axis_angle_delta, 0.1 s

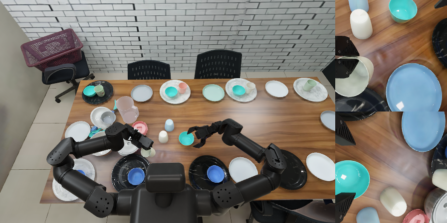R 418 -177 127, 1 51 -86, 89 39 24, 87. L 359 104 169, 9 -33 -94, -80 54 -27, 5. Camera -89 -24 1273, 55 0 -84, -1 -100 -1

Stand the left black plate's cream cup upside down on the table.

right position: 0.0 0.0 0.0; gripper: 8.8
left position: 2.5 -3.3 2.0; rotation: -0.94 -0.33 -0.11 13.7; gripper: 0.0
